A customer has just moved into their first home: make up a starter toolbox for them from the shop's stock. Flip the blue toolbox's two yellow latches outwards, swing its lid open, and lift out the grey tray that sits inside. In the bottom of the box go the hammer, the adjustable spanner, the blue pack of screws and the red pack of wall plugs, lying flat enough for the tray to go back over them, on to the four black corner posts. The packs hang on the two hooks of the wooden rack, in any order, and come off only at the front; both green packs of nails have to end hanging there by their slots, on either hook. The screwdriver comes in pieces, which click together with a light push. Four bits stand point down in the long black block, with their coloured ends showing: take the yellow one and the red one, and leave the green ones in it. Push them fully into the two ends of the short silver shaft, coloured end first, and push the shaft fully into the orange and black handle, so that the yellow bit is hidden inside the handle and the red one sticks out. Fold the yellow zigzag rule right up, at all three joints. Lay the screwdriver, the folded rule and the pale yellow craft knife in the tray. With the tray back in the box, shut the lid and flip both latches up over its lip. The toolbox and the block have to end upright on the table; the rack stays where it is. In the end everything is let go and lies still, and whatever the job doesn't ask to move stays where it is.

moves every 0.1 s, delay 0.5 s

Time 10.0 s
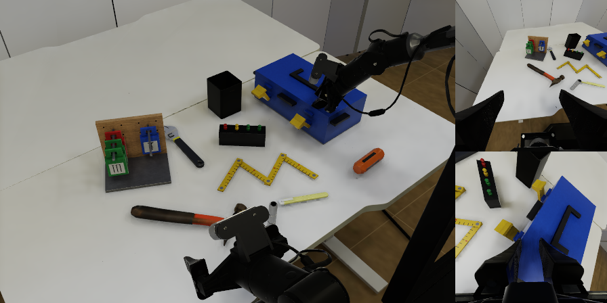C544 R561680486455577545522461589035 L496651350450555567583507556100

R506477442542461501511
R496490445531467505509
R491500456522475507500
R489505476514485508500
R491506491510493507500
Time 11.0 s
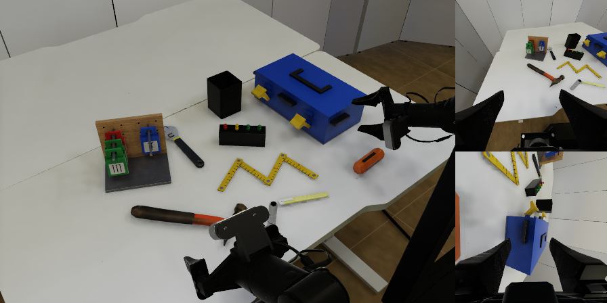C544 R580685466421539547467408521070 L496651350450555567583507556100

R495485502504499506500
R495486502504499505500
R496490501503499503500
R497494501
R498495501
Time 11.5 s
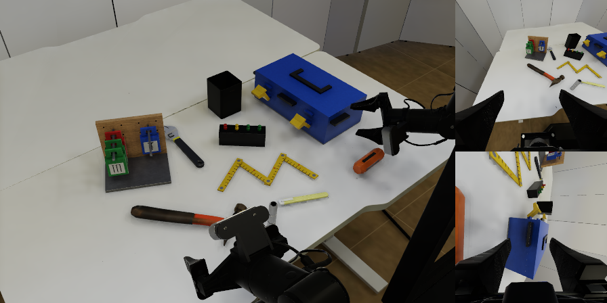C544 R580686467420537548469407519070 L496651350450555567583507556100

R499496501
R499498501
hold
hold
hold
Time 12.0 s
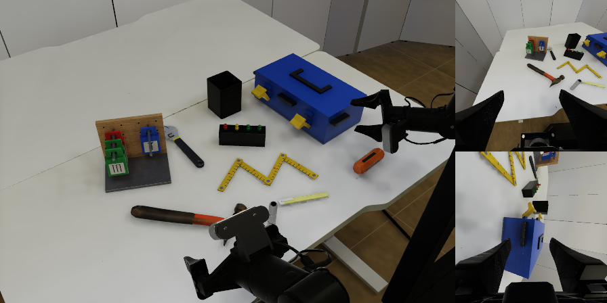C544 R579683467419532549472405517070 L496651350450555567583507556100

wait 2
R493502503
R486504507500499501500
R476508513
R470512518
R475511515
R484509511
R494508505
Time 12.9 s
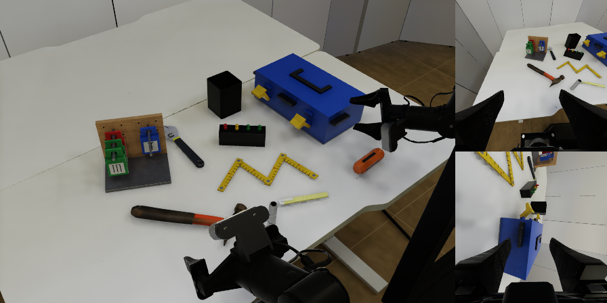C544 R577682468418530548473405515070 L496651350450555567583507556100

R499507502
R502502502497501499500
R502497502496501500500
R504487506487504505500
R505477510479507510500
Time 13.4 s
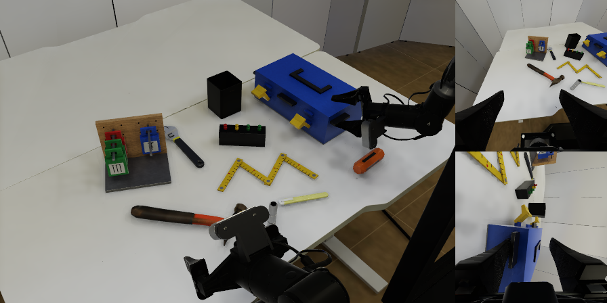C544 R568684473417529548475404514070 L496651350450555567583507556100

R509468516470510517500
R513461522465513522500
R519458527460516525500
R525456532457517527500
R532458535458521529500
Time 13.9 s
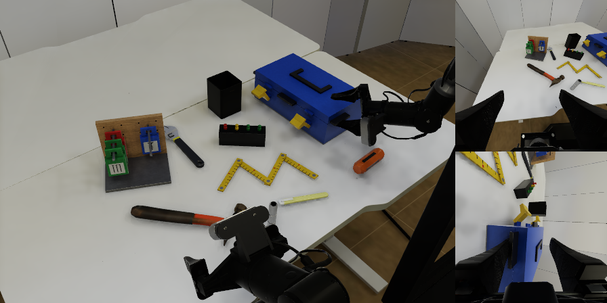C544 R568682474418532547478406527071 L496651350450555567583507556100

R538461538458524529500
R544467539462529529500
R549473539465533528500
R551481537469535527500
R553488537472535526500
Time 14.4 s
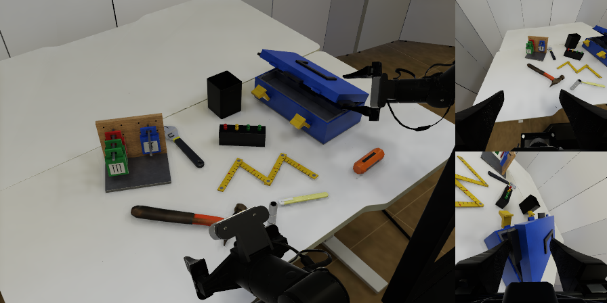C544 R575669480417534545513434574071 L496651350450555567583507556100

R553498536473533526500
R553505536472531528500
R550515534471527531500
R546524532470522533500
R540532527470519535500
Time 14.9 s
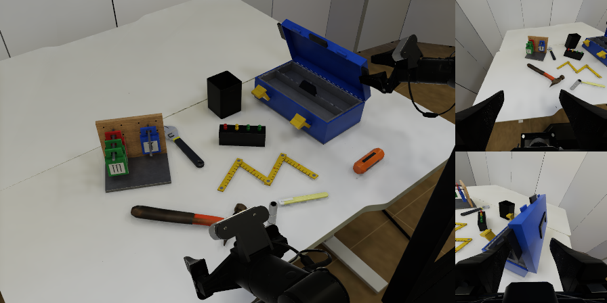C544 R591660494427531561560487579071 L496651350450555567583507556100

R535537523470517535500
R527539517473514532500
R521539513475512530500
R515532508481509523500
R511525506485508518500
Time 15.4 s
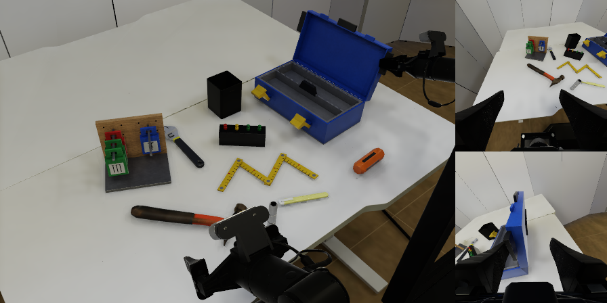C544 R610665507439530573577543547071 L496651350450555567583507556100

R507514504492505510500
R505507503496503505500
R505503502499502502500
R504502502
R504502502
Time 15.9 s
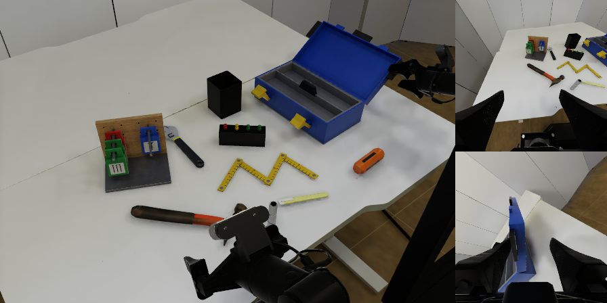C544 R618679512439531573558580515071 L496651350450555567583507556100

R504503502
R503502501
R502501501
hold
hold
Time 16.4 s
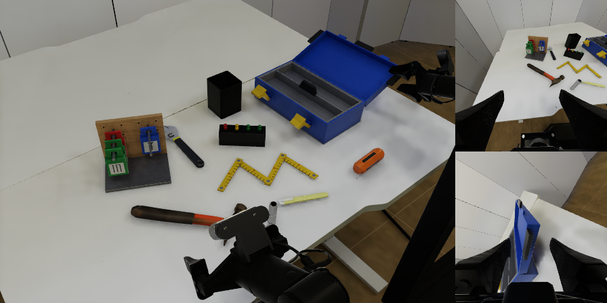C544 R619680513439530573555583512071 L496651350450555567583507556100

hold
R504496494
R507492488
R518485480501501497500
R525479474503501494500
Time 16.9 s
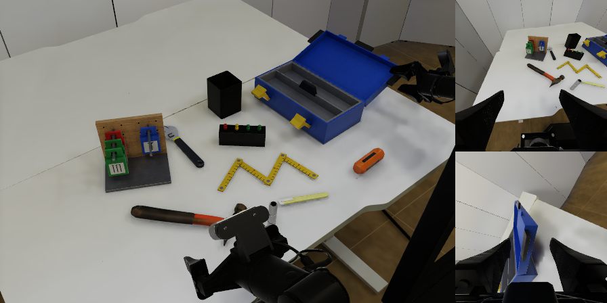C544 R619681513440530574554583510071 L496651350450555567583507556100

R530476499509505482500
R531476527514509472500
R532477550514514463492
R533474562514517459492
R521476564506517457489
R509478562499516457493
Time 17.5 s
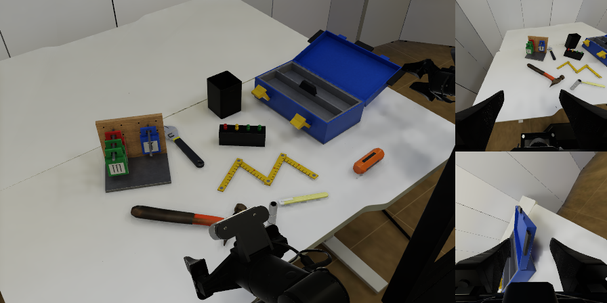C544 R628674509445530578559580512071 L496651350450555567583507556100

R479490546489507464491
R455502531481499472494
R436512511478491482492
R428515499478485487495
R425515489480482491494
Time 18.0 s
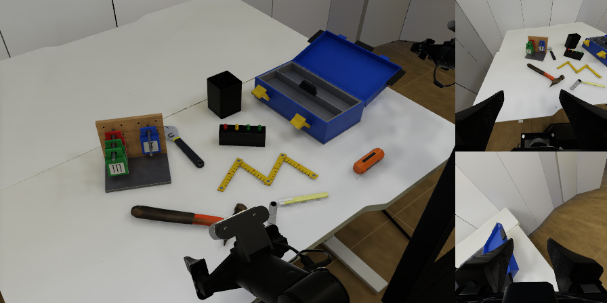C544 R638665534481538591594534506057 L496651350450555567583507556100

R421514483480480493500
R423513475481480493494
R425513470482480491500
R429513464483480490494
R431513460483480490500
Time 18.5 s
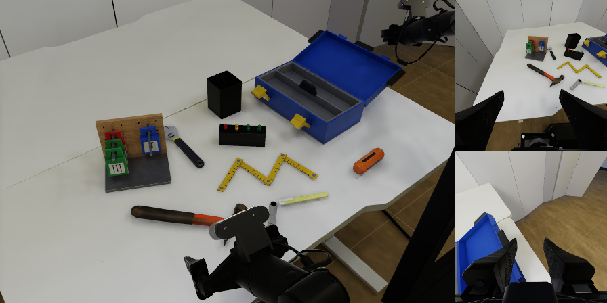C544 R614667542486562577599508512046 L496651350450555567583507556100

R435513453484480489494
R438514449484480488500
R445514446485481488494
R450515444486481487500
R464513453489485489500
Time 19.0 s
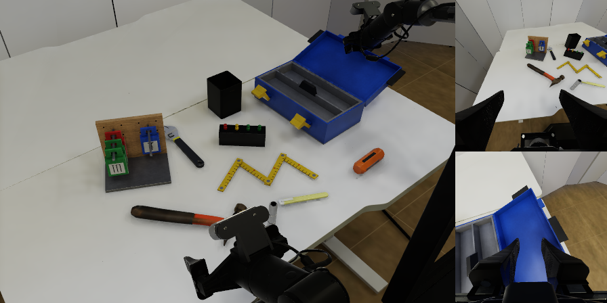C544 R584672532475580555593504537037 L496651350450555567583507556100

R475511463492489491500
R488506478495494495500
R497503489498497497500
R500500495
R500500496
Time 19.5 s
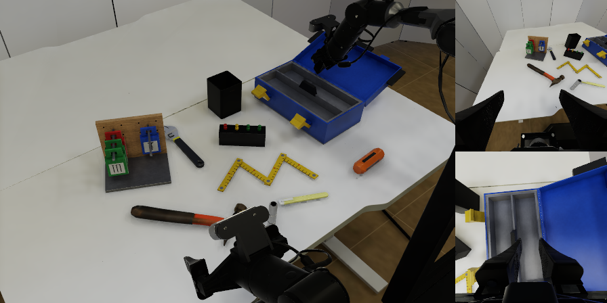C544 R560677512475592532580501560029 L496651350450555567583507556100

R501500496
R500500496
R501500496
R501500497
R501499498
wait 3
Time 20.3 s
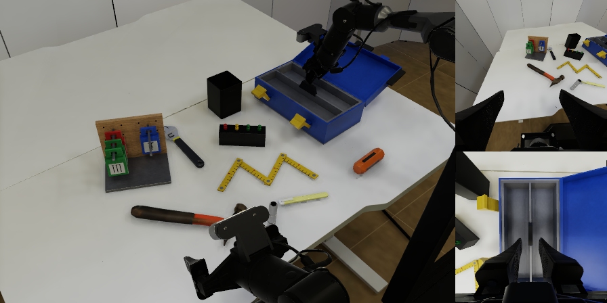C544 R557679508477594527578501563029 L496651350450555567583507556100

hold
R499506503
R498513506
R496523509
R494532512
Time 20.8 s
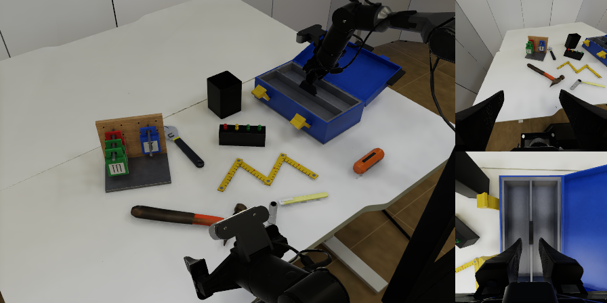C544 R557679507478594527577500563029 L496651350450555567583507556100

R494531511
R495526509
R497516507
R498509505
R499505504
R499504504
R499504504
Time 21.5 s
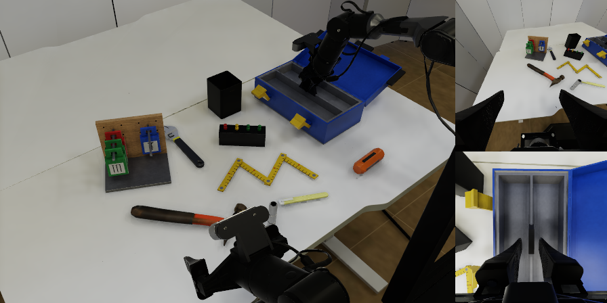C544 R555688509478594526577500564029 L496651350450555567583507556100

R499504504
R500503503500500500471
R500501503500500500471
R500500502500500500485
R500499502500500500491
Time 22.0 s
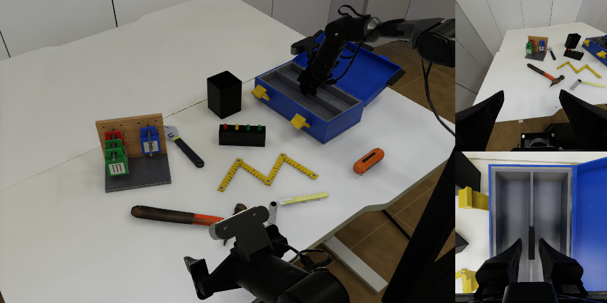C544 R555690510478594526577500564029 L496651350450555567583507556100

R498495505500500500491
R495491508500500500491
R496474508
R495459509502500502491
R498440508505501505491
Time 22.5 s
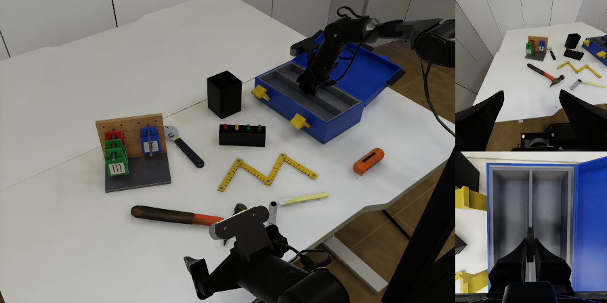C544 R554691510478594526577500564010 L496651350450555567583507556100

R500423507508503507491
R519426503506515507491
R539436498502527506491
R561457491497539503491
R574473486495545502491
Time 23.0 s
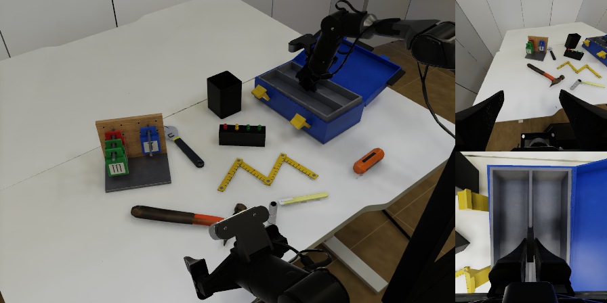C544 R555686511482596522577500564010 L496651350450555567583507556100

R577482481496548502491
R577485478498549503491
R575488474500548503491
R574492471500548502491
R572497467501546502491
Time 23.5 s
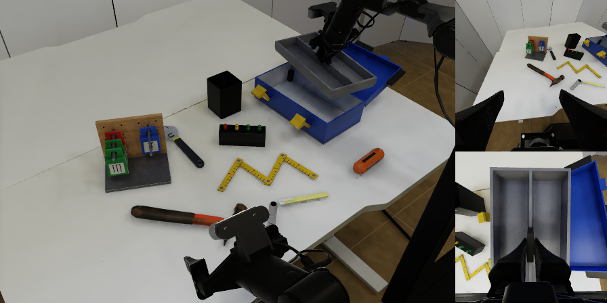C544 R569665511486594531594502534010 L496651350450555567583507556100

R570501464502545501491
R568505459503543500491
R566508458504542499491
R557515460503537498491
R549522464503532498491
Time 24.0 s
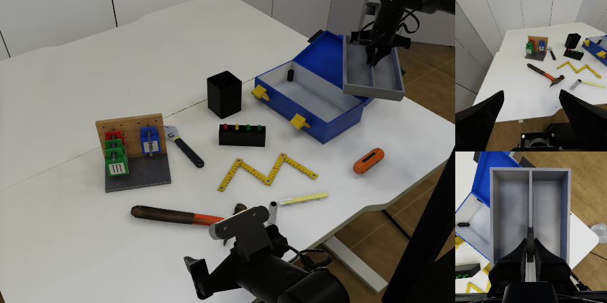C544 R600663502506595531595503470010 L496651350450555567583507556100

R531535477501520498491
R516545489501511499491
R506551498500504499491
R502555501499501499491
R501545500
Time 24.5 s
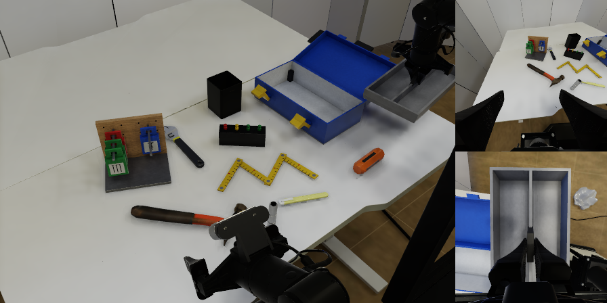C544 R626669486525594524566501425010 L496651350450555567583507556100

R502534500499501500491
R502518500
R503508499
R503502498
R504501497
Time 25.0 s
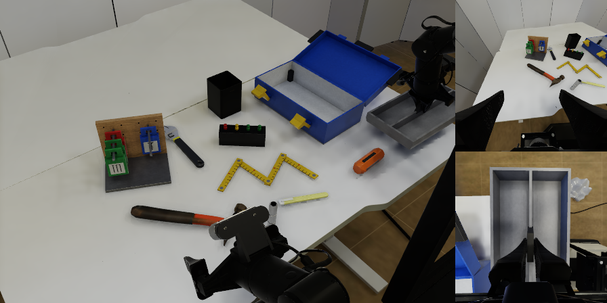C544 R630689483528594520560500420010 L496651350450555567583507556100

R504501496
R503501497
R502500498
hold
hold
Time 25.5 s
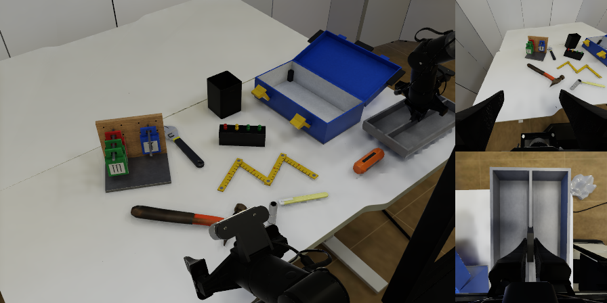C544 R629693484527594521560501420010 L496651350450555567583507556100

R499506498
R498512497500500499491
R497517498
R496519499
R496513501
R496507501
